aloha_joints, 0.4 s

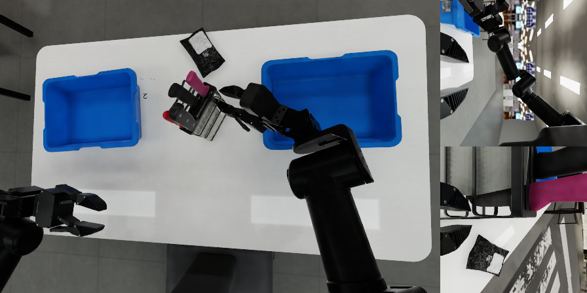R joints -42 -23 46 -46 -23 -3 48, 599 -99 104, 39 79 -47, 89 -45 0, 19. L joints -5 44 -25 -83 48 -24 -85, 317 143 240, -12 -99 10, -99 12 -1, 35. Camera 450 -200 702, 4 18 -98, 1 -98 -18
[-0.080, 0.760, -0.442, -1.449, 0.829, -0.421, -1.480, 0.37, -0.731, -0.406, 0.796, -0.795, -0.398, -0.049, 0.832, 0.20]

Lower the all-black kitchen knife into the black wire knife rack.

[-0.080, 0.760, -0.442, -1.449, 0.829, -0.421, -1.480, 0.38, -0.645, -0.586, 0.763, -1.061, -0.458, 0.047, 0.829, 0.20]
